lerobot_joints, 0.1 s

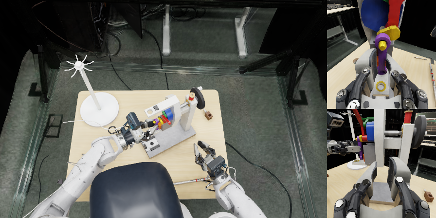R joints -139 -30 93 -124 -52 -3 -38, 351 -210 260, 79 53 29, 55 -83 1, 18. L joints 78 -68 -55 -102 58 -24 -8, 442 -39 249, 48 -88 0, -88 -48 4, 14. Camera 17 -44 1255, 44 -3 -90, -1 -100 2
{"right_j1.pos": -138.7, "right_j2.pos": -30.3, "right_j3.pos": 92.9, "right_j4.pos": -123.9, "right_j5.pos": -51.7, "right_j6.pos": -2.5, "right_j7.pos": -37.7, "right_grip.pos": 14, "left_j1.pos": 78.1, "left_j2.pos": -67.6, "left_j3.pos": -54.9, "left_j4.pos": -101.9, "left_j5.pos": 57.9, "left_j6.pos": -23.9, "left_j7.pos": -8.2, "left_grip.pos": 11}

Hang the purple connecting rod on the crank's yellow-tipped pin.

{"right_j1.pos": -138.7, "right_j2.pos": -30.3, "right_j3.pos": 92.9, "right_j4.pos": -123.9, "right_j5.pos": -51.7, "right_j6.pos": -2.5, "right_j7.pos": -37.7, "right_grip.pos": 15, "left_j1.pos": 77.4, "left_j2.pos": -68.4, "left_j3.pos": -54.5, "left_j4.pos": -101.1, "left_j5.pos": 58.1, "left_j6.pos": -23.7, "left_j7.pos": -8.5, "left_grip.pos": 0}
